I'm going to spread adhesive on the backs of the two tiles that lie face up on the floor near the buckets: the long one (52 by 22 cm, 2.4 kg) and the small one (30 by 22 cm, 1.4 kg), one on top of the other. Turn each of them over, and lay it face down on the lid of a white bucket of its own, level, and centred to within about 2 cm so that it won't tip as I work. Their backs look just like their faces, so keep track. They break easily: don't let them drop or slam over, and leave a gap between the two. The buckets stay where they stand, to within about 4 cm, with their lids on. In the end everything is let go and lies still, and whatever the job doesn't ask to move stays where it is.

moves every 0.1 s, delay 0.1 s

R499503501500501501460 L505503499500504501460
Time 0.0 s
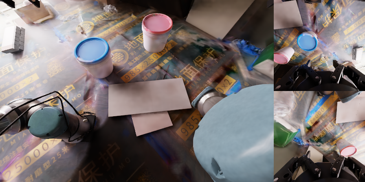C565 R622558357502588547400500504087 L398556364500587550400500501087

R498506502499501501460 L510507498499507502460
R497509503499502502460 L515510498499510503460
R497510504 L516510498499511503490
R497511503498502502462 L518511497499512504463
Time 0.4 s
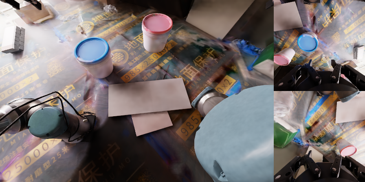C565 R621559357502589546400500505071 L400557364502587549400498506069

R496512503498502502476 L518512496499514504478
R496513503497502502490 L519513495499515504492
R495514503497502502493 L520514495499515504493
R496511502498502501500 L516511496499512503500
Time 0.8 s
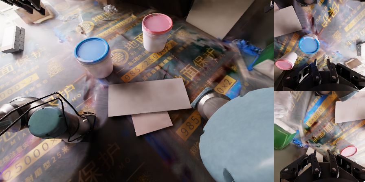C565 R620562358501590545400498506040 L405560362504588548402495519040

R496512502498502501500 L516511495499513503500
R496512501 L516512494499513504500
R495513501498502501500 L518513493500515504500
R494514501498502501500 L518513493500515504500
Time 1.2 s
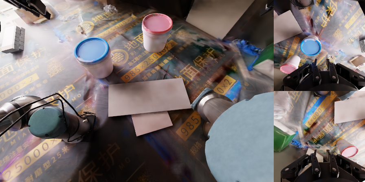C565 R619564358501590543400497508041 L408563361507588547404493528040

R494514501497503502500 L519514492500516504500
R493515500497503502500 L519514492500517504500
R493515500497503501500 L519514492500517504500
R493514500498503501500 L518514492500517504500
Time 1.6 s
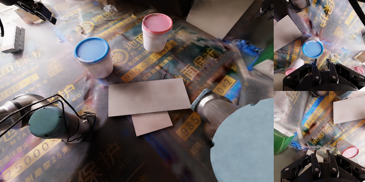C565 R618568359500591541401496510041 L413566359510588546409489540040

R493514500498503501500 L518514491500517504500
R493515499498503501500 L518514491501517504500
R492515499497503501500 L518515491501517504500
R493514499497502501500 L517514491501516504500
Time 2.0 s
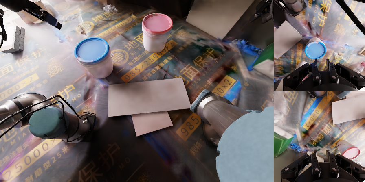C565 R616571359501592540401495513041 L417569357513589544416486552040

R492515499497502501500 L517514491501517504500
R492515499497502500500 L517514491501517504500
R492515499498503500500 L517514491501518504500
R493514499498503500500 L516513492501516503500
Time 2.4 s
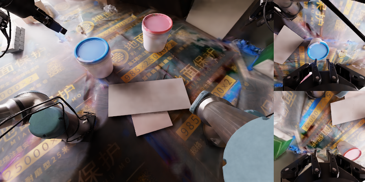C565 R614574358501593538401495515041 L421573355516589543425483563040

R492514499498503501500 L516514492501517504500
R492515499498503501500 L517514491501517504500
R492515499497503501500 L517514491501518504500
R492514499498503501500 L516513491501516504500
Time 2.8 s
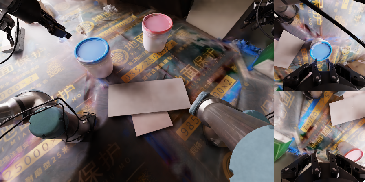C565 R612578358501593536402494517041 L425576353520589541436480574040

R492515499498503501500 L516514491501516503500
R492515499498503501500 L517514491501516503500
R492515499497503501500 L517514491501517504500
R493514499497502500500 L516513492501516504500
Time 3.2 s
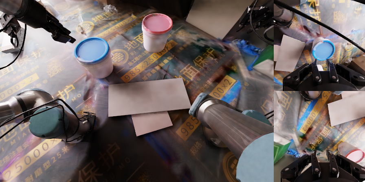C565 R610581358501594534402494520041 L429579351522589539446478581040

R492515499497502500500 L517514491501517504500
R492515499498502500500 L517514491501517504500
R492515499498503501500 L517515491501517504500
R492515499498503501500 L516514491501516503500
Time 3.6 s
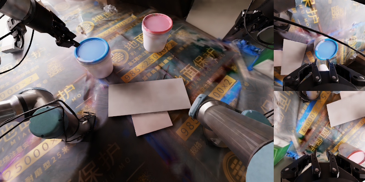C565 R608585358501595532403494522041 L433583349525590537459475588040

R492515499498503501500 L516514491501516503500
R492515499498503501500 L516514490501517503500
R492515499498503501500 L517515490501517504500
R492515499498503501500 L516514490501517504500
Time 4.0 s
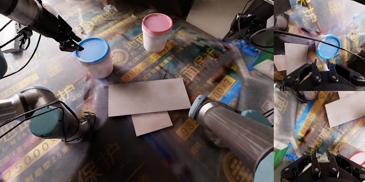C565 R606588357501595531403494524041 L436586346527590534472474592040

R492515499497503501500 L516515489501517504500
R492515498497503501500 L516515489501517503500
R492515498497503500500 L516515488501517503500
R492515498498503500500 L516515488501516503500
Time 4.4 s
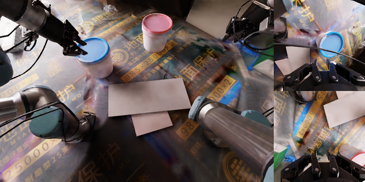C565 R604592357501596529404493527041 L440589344529591531486472595040

R492515499498503500500 L516515488501516503500
R492515499498502501500 L516515488501516504500
R492514499498502501500 L516516488501516504500
R492514499498502501500 L515516487501517504500
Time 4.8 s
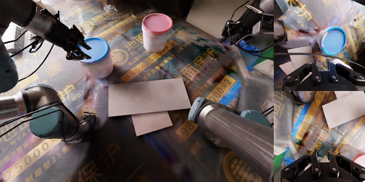C565 R602595357501596527405493529041 L445593340530591527501471596040

R493511499 L512512490500513503500
R493511499498502500500 L512512490500513502500
R493512499498503500500 L512513489500513502500
R493513499498503500500 L513514488500514503500
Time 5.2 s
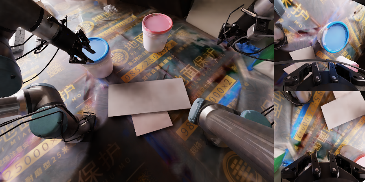C565 R601598357501597525405493531041 L447596338531592524512471595040

R493514499498503501500 L513516487501515503500
R494511499 L511513489501512503500
R494511499 L511513489501513503500
R494512499498502500500 L511513489501513503500
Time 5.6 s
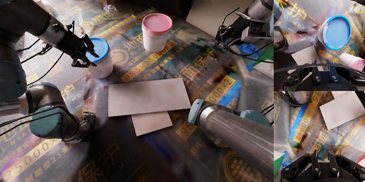C565 R599601356501597524406493533041 L450600335531593521524471593040

R493513498498502500500 L512514488501515503500
R492514498498503500500 L512515487501516503500
R494511499 L510512490500512502500
R494511499498502501500 L510512489500513502500
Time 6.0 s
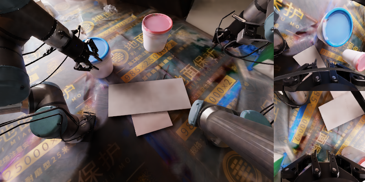C565 R597604356502597522406493535041 L453603332531593518535471589040

R493512499498502501500 L511513489500513502500
R493513498498502501500 L512514488501515503500
R492514498498503500500 L513515487501516503500
R492514498498503500500 L514516487501516503500
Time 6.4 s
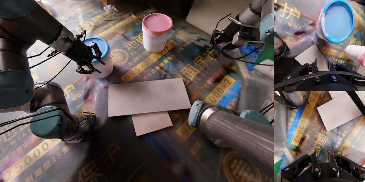C565 R596606356501598521407493537041 L455606330532594515545471585040

R491515498498503500500 L514516487501517503500
R491515497498503500500 L515516487501517503500
R491514497498503500500 L514515488501517503500
R491515497498503501500 L515515489502517503500
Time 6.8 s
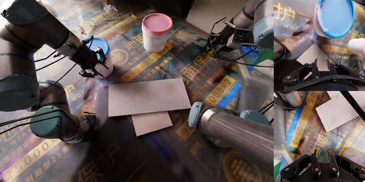C565 R594610355502598519408494539041 L459609326531594512557472577040

R491515497498503501500 L516515489502517503500
R491515497498503501500 L517515489502518503500
R492514498498503500500 L515514490502516503500
R492514497498503500500 L516513491502517502500
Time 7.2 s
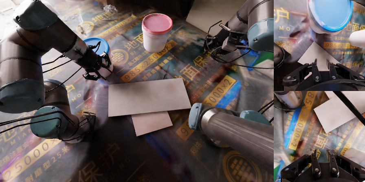C565 R592613355501598518409494541041 L462613324530595509568472568040

R491515497498503500500 L517513492503517502500
R491515497498503500500 L518513492503518502500
R491514497498503500500 L517512493503516502500
R491514497498503500500 L517512493503517502500
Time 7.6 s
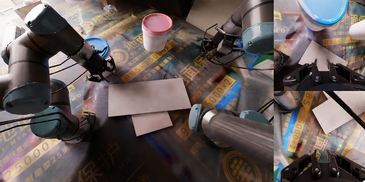C565 R589617354502599516410494544041 L466616322530595507577472557040

R491514497498503500500 L518512493503517502500
R491515497498503500500 L518513493503518502500
R491513497498503500500 L517511493503516502500
R491514497498503500500 L517512492503517502500
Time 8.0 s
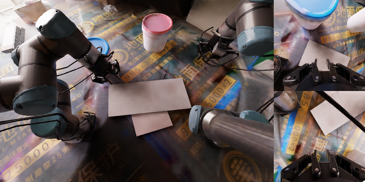C565 R587620353502599514411495546041 L470618320529596505585472545040

R491514497498503500500 L516512491503517502500
R491515496498503501500 L517513490503518502500
R492514497 L514512491503516502500
R491514497499503501500 L513513489502516502500
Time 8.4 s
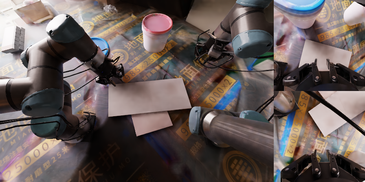C565 R585623353502599512413496548041 L474621318528596503591472531040

R491515497499503500500 L512513487502517502500
R490516497498503500500 L511514485503518503500
R491514497498503500500 L510513485502516503500
R492514497498503500500 L507513484502516503500
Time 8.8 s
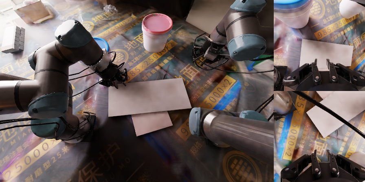C565 R583627352502599511414496551041 L477624315527596501595473518040

R492514497498503500500 L505513483502515503500
R492514497498503500500 L503513481502516503500
R492515497498503501500 L502513480502516503500
R493512497 L501510484502513502500
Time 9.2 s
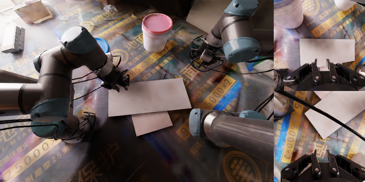C565 R581630351502600509415497553041 L479627310524597499597476503040

R494511497 L498510484502512503500
R494511498499502500500 L496510484501512503500
R493512498 L494511482501512503500
R493512498499502500500 L493512481501513504500
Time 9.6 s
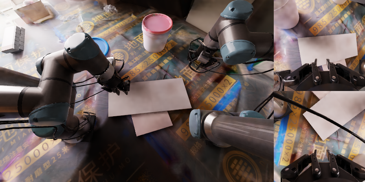C565 R579633351501600508416497554041 L478629307523597499597477494040

R493512497498502500500 L493512480501513504500
R494512497 L491512481501512504500
R494512497498502501500 L490512481501512504500
R494512497 L488512482501512504500
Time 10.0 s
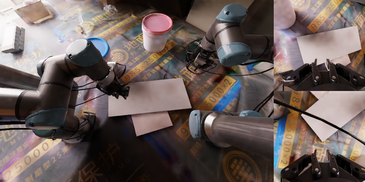C565 R578635350501600507417497556041 L477632302519598497597480483040

R494512497498503501500 L488512482502512504500
R494512498498503501500 L487512482502512504500
R494511498 L489511484501511503500
R494511498 L488511485501510503500
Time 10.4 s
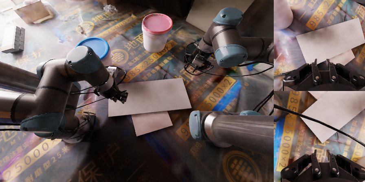C565 R577638350501600506418497557041 L474635298516599497595484474040

R494511498499502500500 L487512486501510503500
R494511497 L485513486501510503500
R494512497499502500500 L484513486502511504500
R495512497 L484513486502511504500
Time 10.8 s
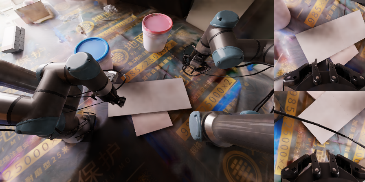C565 R575641349501600505419498559041 L471638294513599496593486466040

R495511497498502500500 L485513487502511504500
R495511497 L485513488501511504500
R495511497498502500500 L484514489501511504500
R495512497 L484515489501510504500
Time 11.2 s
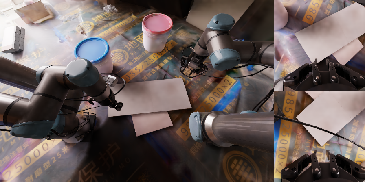C565 R574643348501600503420498560041 L467641291510599496590490457040

R495512497498502500500 L484515490502510504500
R496511497 L484514491502509504500
R496510497 L486513492502509503500
R497509498499502500500 L487512493501508503500
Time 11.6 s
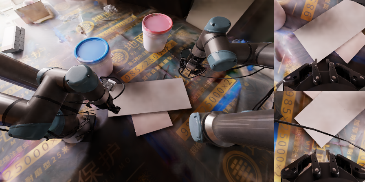C565 R573646348501600502421499561041 L463644288506600497586493450040

R497507498 L490509495501506502500
R497507498 L491509496501505502500
R498507498 L492508497501505502500
R498507498 L492509497501504502500
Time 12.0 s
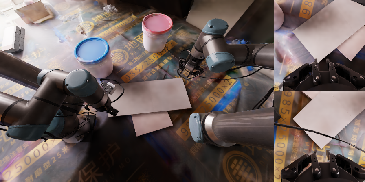C565 R572648347500600501422500562041 L461646287504600498583495445040

R498507499499501500500 L493508498501504502500
R498506499 L493508498501504501500
R498506499 L494508498501504501500
R498505499 L494507498501503501500
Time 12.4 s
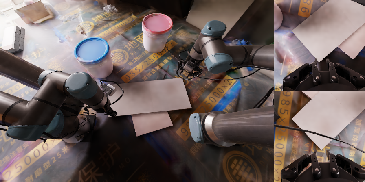C565 R571649347500600501422500563041 L459648286503600498581497442040

R498505499 L495507499501503501500
R499505499 L495506499
R499504499 L496505499500502501500
R499504499 L496505499
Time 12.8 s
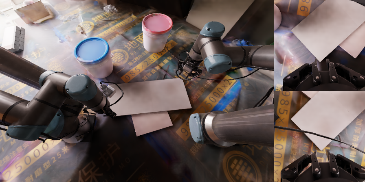C565 R571651347500600500422500563041 L458650286502600499580498440040

R499503499 L496504499500502501500
R499503499500501501500 L497504499
R499503499 L497504499501502501500
R499503499 L497504499
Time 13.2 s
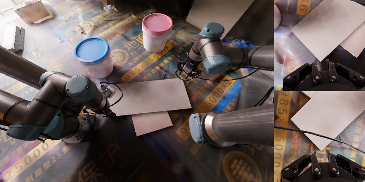C565 R571651347500600500422500563041 L457651286501600499579498439040

R499503499 L497504499501502501500
R499503499 L497504499
R499503499 L497504500
R499503499 L497504500500502501500
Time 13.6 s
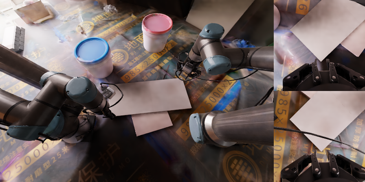C565 R571652346500600500423500564041 L456652285501600499578499438040

R499503500 L497503500
R499503500499500500500 L497503499
R499502500 L498503499
L498502499
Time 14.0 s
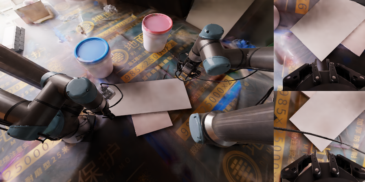C565 R571653346500600500423500564041 L456652285500600499577499437040

L499502500
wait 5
R501505500 L499504499
R501509501 L499508498500500501500
R502512502 L499511497
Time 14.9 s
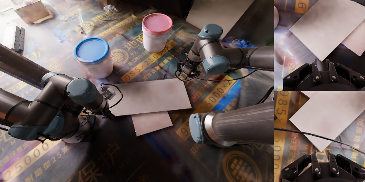C565 R570653347500600500423500564041 L455653285500600499577500436040

R502514502 L499512497500500502500
R502514502 L499512497
R502513501 L499512497
R502512501 L499511497500500502500
